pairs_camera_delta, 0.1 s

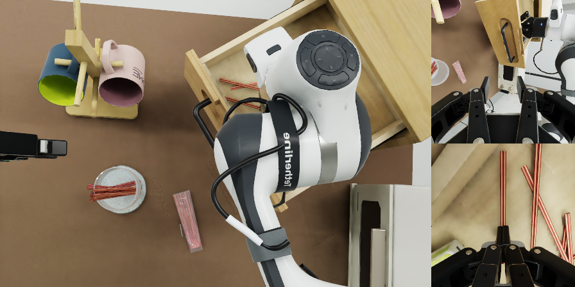R 94 -65 806, -9 8 99, 27 -96 11, 3. L -227 9 611, 82 5 57, 57 -8 -82, 44. Camera 1010, 9 -10 -99

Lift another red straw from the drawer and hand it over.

R: position x=+0 y=+0 z=+0 grip=+27 | L: rotation rx=+0.1 ry=+0.0 rz=+0.0 grip=+1
